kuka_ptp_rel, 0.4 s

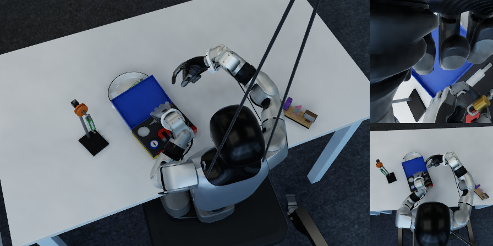R joints -77 -30 50 31 38 48 51, 335 39 233, -45 89 -2, 75 37 -54, 42, tips -38 67 132, -37 123 131, -32 75 77, -47 78 73, -57 80 60. L joints -20 10 -38 -13 96 65 -76, 311 71 78, 9 -47 -88, 93 36 -9, 15, tips 14 82 129, 12 110 128, 14 82 77, 29 84 75, 42 84 66. Camera -418 243 1305, 49 -14 -86, -28 -96 0

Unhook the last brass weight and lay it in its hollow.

R: GRIP(45.1)
L: PTP_REL {A1 0.63, A2 -1.74, A3 1.03, A4 3.61, A5 -5.50, A6 0.24, A7 6.90}
L: GRIP(0.0)
